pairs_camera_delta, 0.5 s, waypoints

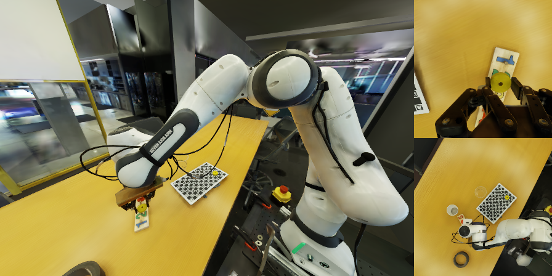R -275 292 514, -2 92 40, -78 24 -58, 37. Camera 556, 3 -90 -43

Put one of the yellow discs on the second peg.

position x=-13 y=+14 z=+12 rotation rx=+1.8 ry=+0.7 rz=+0.6 grip=-37
